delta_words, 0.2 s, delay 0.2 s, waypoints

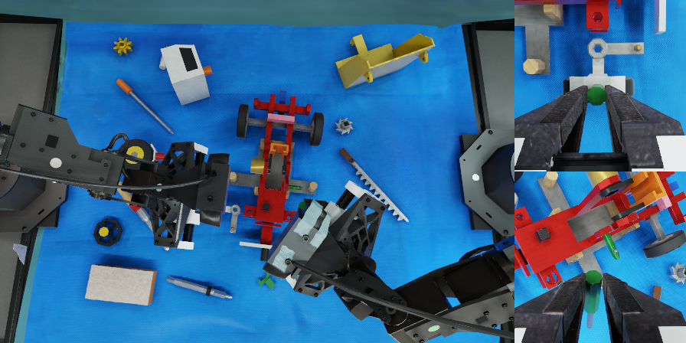R 75 508 64, -34 71 61, 54 -39 75, 11. L -66 572 79, 51 86 -5, -11 1 -99, 12. Camera 657, 1 97 23, 100 -1 0

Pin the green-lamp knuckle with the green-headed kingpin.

R left 34 up 22 near 2 tipaway 5 cw 5 tipleft 19 close 11 L right 0 close 12
